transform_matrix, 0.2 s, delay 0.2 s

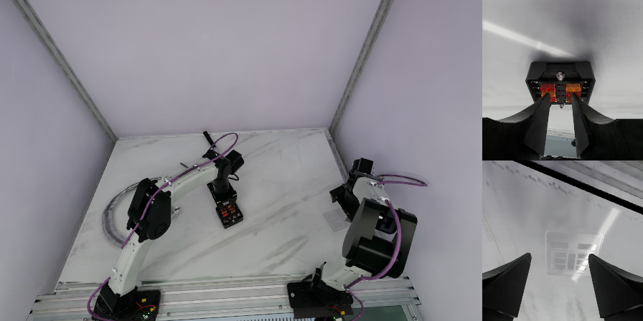R 267 -460 57, 15 -32 -93, -95 -31 -5, 80. L 311 -12 46, 3 2 -100, 41 -91 -1, 31. Camera -91 -61 842, 62 -2 -78, -5 -100 -1
right matrix: 0.279 -0.948 0.153 0.267 -0.893 -0.315 -0.322 -0.460 0.353 -0.047 -0.934 0.057; gripper: 0.080
left matrix: 0.913 0.408 0.026 0.311 0.408 -0.913 0.018 -0.012 0.031 -0.006 -0.999 0.046; gripper: 0.031

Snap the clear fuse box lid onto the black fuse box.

right matrix: 0.276 -0.957 0.093 0.255 -0.910 -0.291 -0.295 -0.456 0.310 -0.003 -0.951 0.035
left matrix: 0.851 0.443 0.281 0.316 0.499 -0.850 -0.170 -0.020 0.163 0.285 -0.944 0.099; gripper: 0.032
